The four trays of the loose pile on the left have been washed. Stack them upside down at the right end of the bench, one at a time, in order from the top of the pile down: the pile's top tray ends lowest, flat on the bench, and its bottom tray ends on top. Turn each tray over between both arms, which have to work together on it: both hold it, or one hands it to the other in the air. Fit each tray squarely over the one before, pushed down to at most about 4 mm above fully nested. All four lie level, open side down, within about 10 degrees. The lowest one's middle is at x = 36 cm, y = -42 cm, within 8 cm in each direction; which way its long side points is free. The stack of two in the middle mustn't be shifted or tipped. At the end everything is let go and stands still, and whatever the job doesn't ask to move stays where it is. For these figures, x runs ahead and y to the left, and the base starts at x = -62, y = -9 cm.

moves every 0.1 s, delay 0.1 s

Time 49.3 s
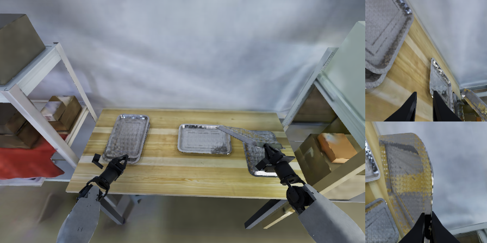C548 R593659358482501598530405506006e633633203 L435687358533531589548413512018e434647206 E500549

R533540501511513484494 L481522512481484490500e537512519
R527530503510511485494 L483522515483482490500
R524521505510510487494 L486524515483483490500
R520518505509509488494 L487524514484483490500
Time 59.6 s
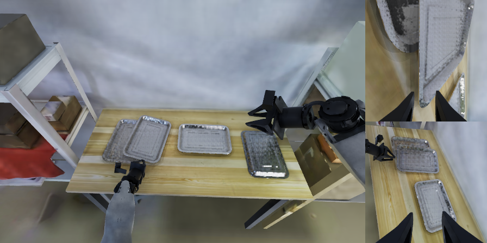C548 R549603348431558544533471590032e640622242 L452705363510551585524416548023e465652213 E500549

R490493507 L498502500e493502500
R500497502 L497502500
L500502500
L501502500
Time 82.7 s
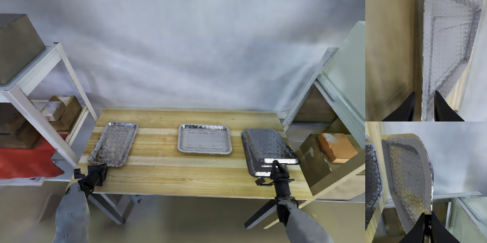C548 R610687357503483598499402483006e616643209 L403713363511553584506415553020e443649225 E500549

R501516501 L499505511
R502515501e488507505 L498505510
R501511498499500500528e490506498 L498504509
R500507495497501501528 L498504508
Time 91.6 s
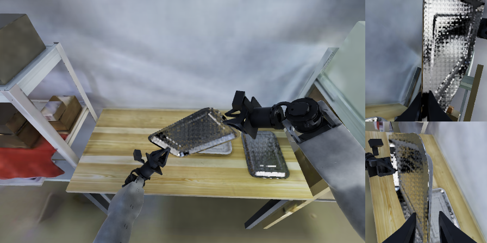C548 R536606349433557547535468588033e629629248 L491657353571444543533473410006e451650228 E500549

R498504505 L491506508497495499494
R496504504 L491504505498497499494
R496502505501500500494 L495504502
R495502506501500500494 L498505500
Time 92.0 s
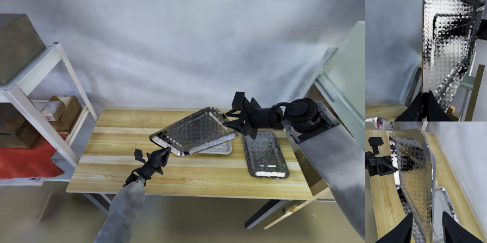C548 R536608350433558547535469588032e629629248 L490657355568444547536471412006e452650228 E500549

R495502506 L499504500
R495501505501500500495 L500503500
R496501504501500500495 L500502500
R497500504
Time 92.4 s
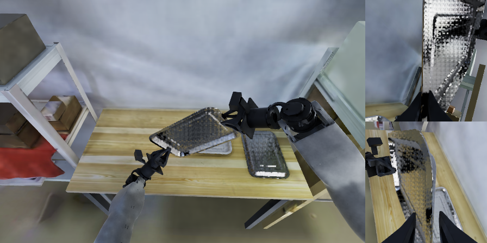C548 R535609351433558546535470589023e628629249 L489658355568444547536470412006e452650228 E500549

R498499503
R499498502
R499499502
R499499502
hold
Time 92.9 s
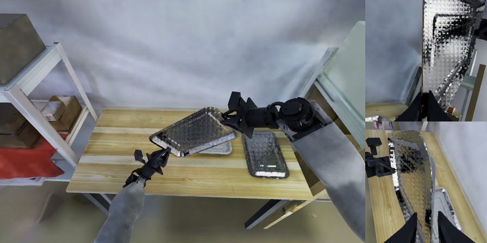C548 R534609351433558547535469588023e627629249 L489658355568444547537470412006e452650228 E500549

hold
hold
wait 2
R500502500500500500494
R500502499500500500494
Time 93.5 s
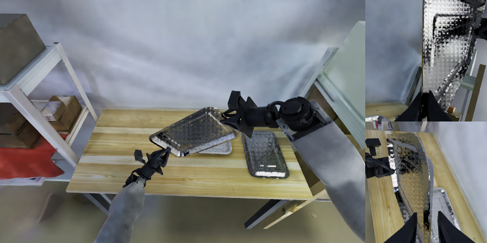C548 R534609352433558547535469588021e627629250 L489658355568444547537470412006e452650228 E500549

R500502499500500500479
R500502499500501500482
R500502500500501500494
R500502499500500500494
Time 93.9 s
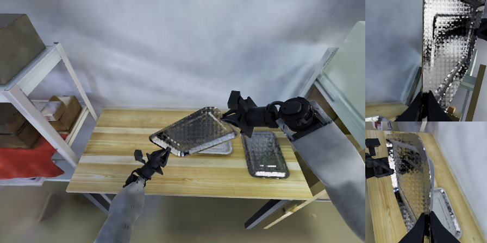C548 R534609352434558548536469588006e627629249 L489658355568444548537470412006e452650228 E500549

R500502499500500500494
R500503499 L500502500500500501520
R500502499 L500502500500500501520
R500502499 L501502500500500500516
L501504500
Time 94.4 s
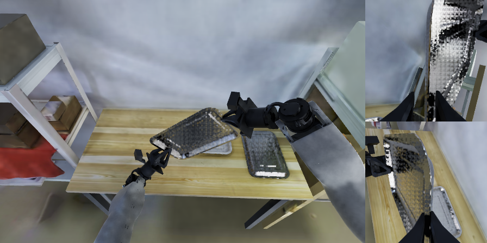C548 R534610352435559548536469588006e627630249 L489657355568444547537470412024e452650228 E500549

L500504500
L499504500
L500504500
L491510493
L481517487
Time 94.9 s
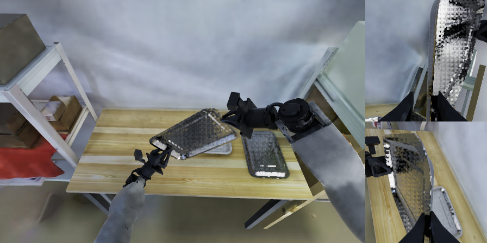C548 R534610351434558548536469588006e627630248 L489657355568444547536470412024e452650227 E500549

R512508502506502500494 L474516485500496500500
R523514503511505500494 L470514486499493501500
R536531501514509498494 L470504486499489501500
R541544497515509497494 L471497487500487500500
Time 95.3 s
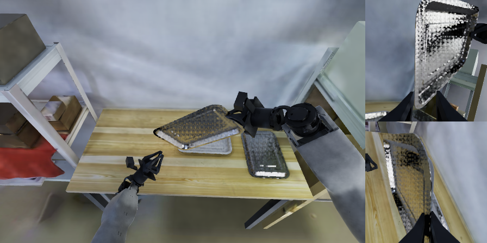C548 R542610354437550560542456580006e628632240 L478662350564445553544470415024e449650221 E500549

R542544497517509496494e509510436 L471494486501487500495
R537536497514508496494e507507447 L484499490500493500495
R540538498516509495494e506505447 L484498491500492500500
R529534496511507496494 L489498495500494500500
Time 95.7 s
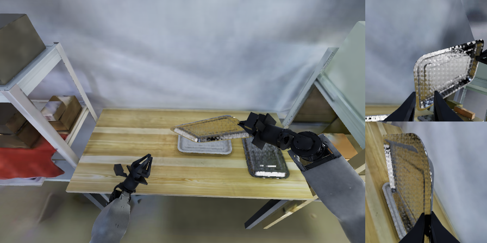C548 R555620355445537575547439564006e631634222 L469660346556445562555470422019e448651211 E500549

R535541497513509494494 L483495492500492500500
R542546499517510491494 L477497490500489500500
R550551500519513489494 L484498491500492500500
R548558498516513488494 L495502495
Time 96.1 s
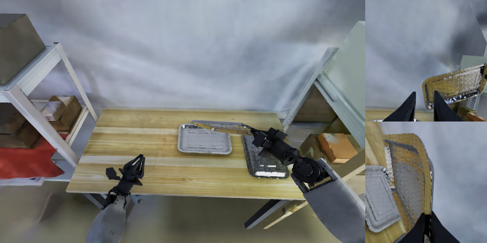C548 R571632357461520590547421539006e631634208 L460658343548444568565470430019e448650206 E500549

R545558498516512486494 L503502498
R542552499516512486494 L503499500
R541551500515513485494
R540551500514514484494
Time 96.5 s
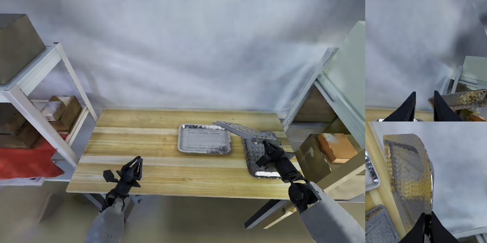C548 R587649357478506597536408514006e629635200 L460658343548444568565470430019e448650205 E500549

R535548500512512484494
R531543501510511485494
R527533503508510487494
R523526503507509488494
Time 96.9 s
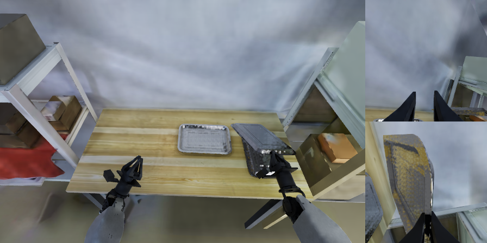C548 R602668357494491599514401492006e623639201 L460657343547444568565470430019e448650205 E500549

R518523502507508489494
R517524502506508489494
R509516502503505494494
R502506501501502498494
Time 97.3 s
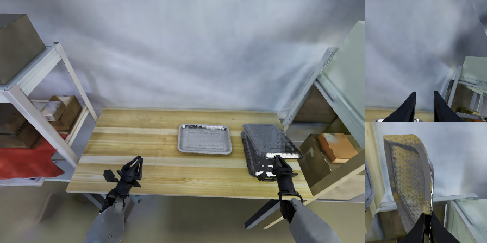C548 R610676358503485599500401485006e619641204 L460657343548444568565470430019e448650205 E500549

R498499500
R499498500
hold
hold
hold
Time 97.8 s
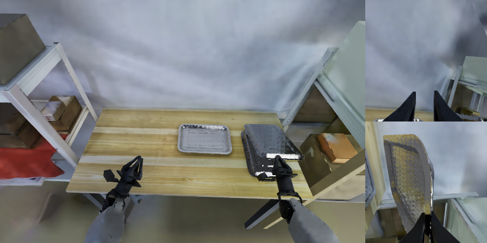C548 R609676358503484599500401484006e619641205 L460657343548444568565470430019e448650205 E500549

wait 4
R499502500 L500502500
R499502500
R500502500
R500502500 L500502500
R500502500
R500502500
R500502500
R500502500
R500502500
R500502500
R500502500
R500502500 L500502500
R500502500
R500502500
R501512499
R502523498
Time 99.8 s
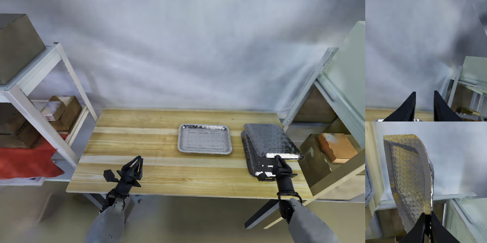C548 R609676358503483598500402483006e618642205 L460657343548444568565470430019e448650205 E500549

R502530498500500500494
R502530497
R501526498
R502524499
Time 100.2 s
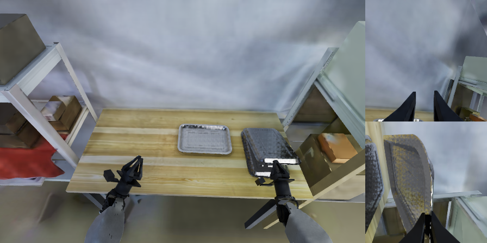C548 R610687356503483598500401483006e615643208 L460657343548444568565470430019e448650205 E500549

R501521500
R500518501e487507508
R500511499500500500528e490506501
R500507495498500500528
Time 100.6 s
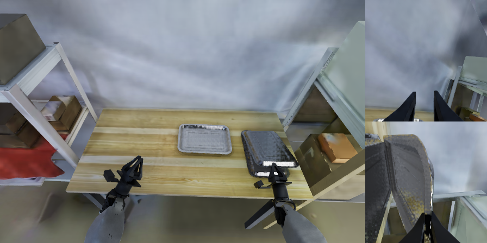C548 R610692357503482598500402482011e612644209 L460657343548444568565470430019e448650205 E500549

R499509494489500500522
R501512495482500501500
R503513493480500501500
R505513493480500500500
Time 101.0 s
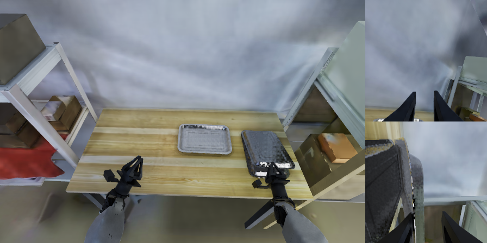C548 R608694356502500600501400500032e614644206 L460657343548444568565470430019e448650205 E500549

R503516494483500500500
R502520495486499500500
R502525495487500501500
R502527495487500501500
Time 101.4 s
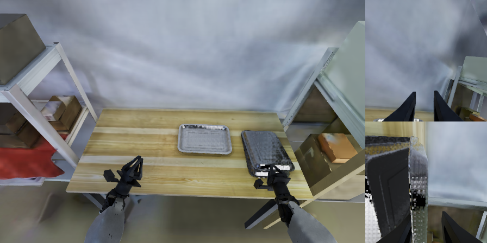C548 R609700355502521598501402521032e618641205 L461657343548444568565470430019e448650205 E500549

R503525496487500500500
R503525497487500500500
R504521495489501500500
R504519492491501500500
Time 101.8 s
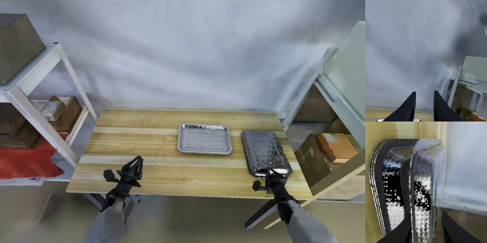C548 R609707355501534594501406533032e620641205 L461657343548444568565470430019e448650205 E500549

R503515487494500500500
R502512483497500500500
R502505480
R502501477
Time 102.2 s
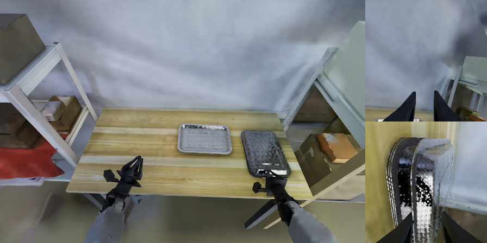C548 R609709351502538593501407538032e621640203 L461657343548444568565470430019e448650205 E500549

R501493476
R503489476497500500500
R502487470497500500500
R502485464497500500500
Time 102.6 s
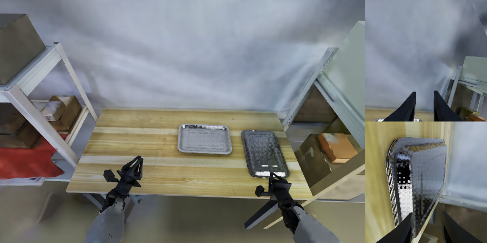C548 R609702346502537593501407536032e624637196 L461657343548444568565470430019e448650205 E500549

R501486460496500500500
R501487458496500500500
R501485459496500500500
R501485460496499500500
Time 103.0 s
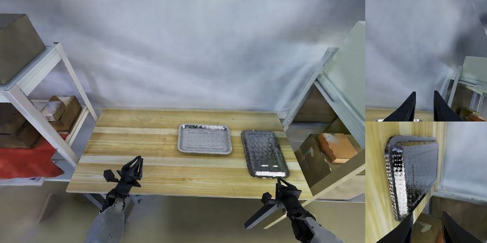C548 R609690332503537593501407537032e631630184 L461657343548444568565470430019e448650205 E500549

R500495472497499500500
R500506484497500500500
R501511493496500500500
R501509496497500500500
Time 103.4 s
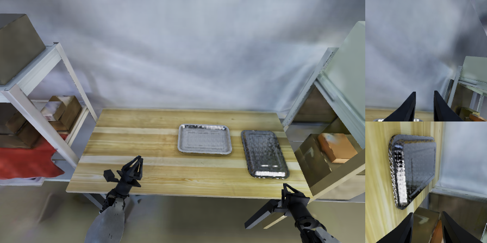C548 R609686326502537593500407537032e634626178 L461657343548444568565470430019e448650205 E500549

R501509496
R501509496
R501507496
R501506497
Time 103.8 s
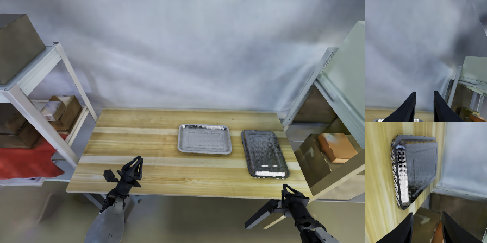C548 R609687326502538592501408538032e634626178 L461657343548444568565470430019e448650205 E500549

R500504498
R500504499
R500503499
R500503499
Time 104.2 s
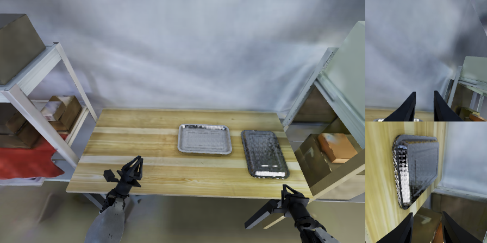C548 R609688326502539592501408539032e634626178 L461657343548444568565470430019e448650205 E500549

hold
hold
hold
hold
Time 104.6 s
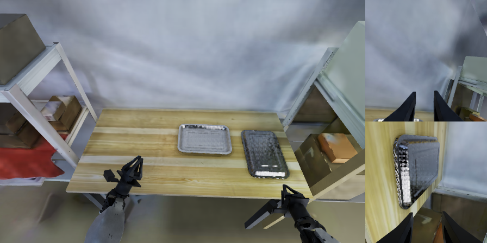C548 R609688326502539592501408539032e634625178 L461657343548444568565470430019e448650205 E500549

hold
hold
hold
hold
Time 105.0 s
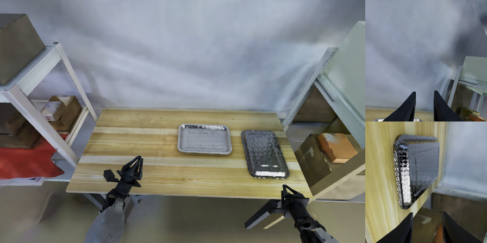C548 R609688326502539592501408539032e634625178 L461657343548444568565470430019e448650205 E500549

hold
hold
hold
hold
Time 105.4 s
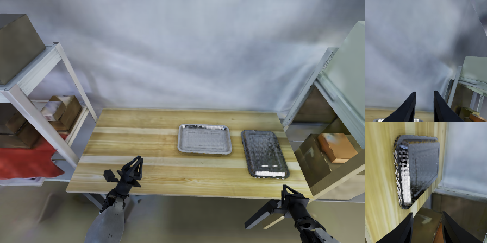C548 R609688326502539592501408539032e634625178 L461657343548444568565470430019e448650205 E500549

hold
hold
hold
hold
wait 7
done
